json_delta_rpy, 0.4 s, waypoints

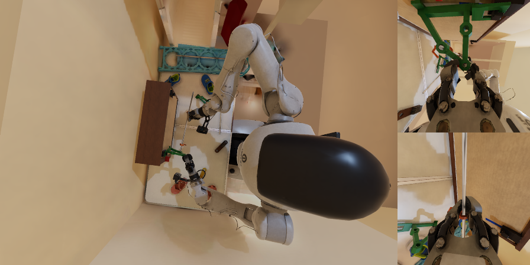R 402 -177 211, 69 31 -66, 69 -1 72, 7. L 387 59 243, 49 -87 -3, 8 1 100, 25. Camera 323 -55 1189, 1 -4 -100, -99 -12 0

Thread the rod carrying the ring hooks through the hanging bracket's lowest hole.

{"right": {"position": {"x": -1.4, "y": 7.1, "z": -8.6}, "rotation": {"roll": 1.8, "pitch": 0.2, "yaw": -0.9}, "grip": 0.00}, "left": {"position": {"x": -0.2, "y": -0.3, "z": 0.0}, "grip": 0.10}}
